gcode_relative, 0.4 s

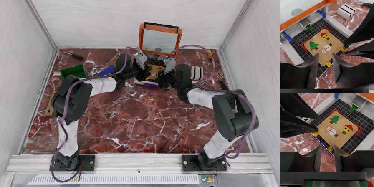R 420 -110 108, 74 55 -39, 57 -82 -5, 29. L 454 -47 128, 55 -78 -29, -82 -57 -2, 31. Camera -120 2 857, 51 -1 -86, 0 -100 1

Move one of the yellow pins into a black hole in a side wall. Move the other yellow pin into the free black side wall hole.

T1 G91 G1 X-3.5 Y-1.4 Z-20.2 A-0.2 B1.8 C0.3 S29.7
T2 G91 G1 X-0.5 Y0.1 Z-3.9 A0.1 B0.4 C0.1 S29.7
